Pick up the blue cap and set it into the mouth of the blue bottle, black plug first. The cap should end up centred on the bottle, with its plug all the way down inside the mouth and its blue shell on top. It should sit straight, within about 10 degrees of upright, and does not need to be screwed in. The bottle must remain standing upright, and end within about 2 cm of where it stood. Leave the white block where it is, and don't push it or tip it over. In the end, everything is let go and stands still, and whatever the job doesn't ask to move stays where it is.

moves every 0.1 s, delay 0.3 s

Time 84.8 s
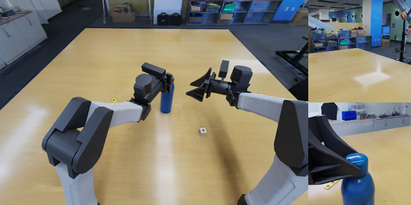C547 R543606376410508542542503590074 L522599388556487582582499443040

L501500501
L501502501
L501502501
L501502500
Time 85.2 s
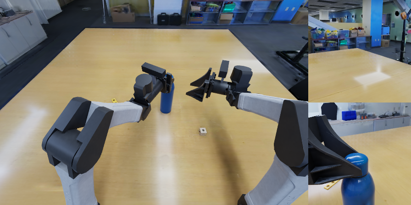C547 R543606376410508542542503590074 L522598388556486582582499443040

hold
hold
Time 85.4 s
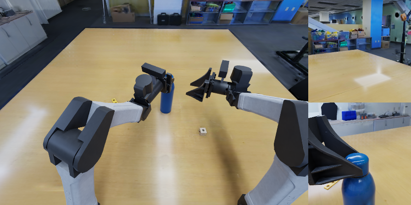C547 R543606376410508542542503590074 L522599389556486582582499443040

L501501500500500500527
L501501500500500500527
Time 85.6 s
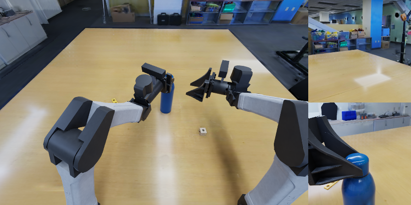C547 R543606376410508542542503590074 L522599389556485582582499443040

L501501500500500500526
L500501501500500500506
hold
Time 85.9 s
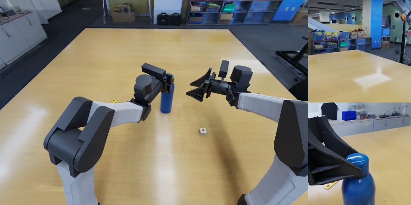C547 R543606376410508542542503590074 L522599389556485582582499443050

hold
hold
